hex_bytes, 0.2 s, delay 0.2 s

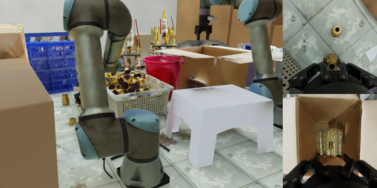R 442 163 1691, 0 100 0, -85 0 -53, 87. L -312 505 1212, 0 100 0, -97 0 26, 46. Camera 541, 0 32 95, 100 0 0

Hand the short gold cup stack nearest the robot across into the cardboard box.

8949217F17D279A7990028027FB6B7800800800EFC
